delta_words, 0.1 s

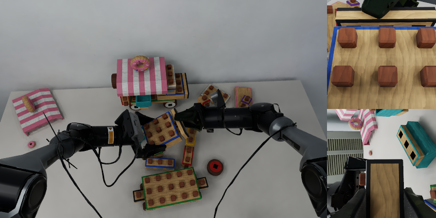R 54 635 370, -90 39 19, 40 92 0, 31. L -20 661 334, 90 37 22, 29 -14 -95, 95. Camera 800, 0 84 54, 100 0 0

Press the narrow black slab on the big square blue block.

R left 5 down 4 near 7 tipnear 1 ccw 1 close 31 L right 6 up 10 tipaway 1 cw 1 tipright 1 close 41
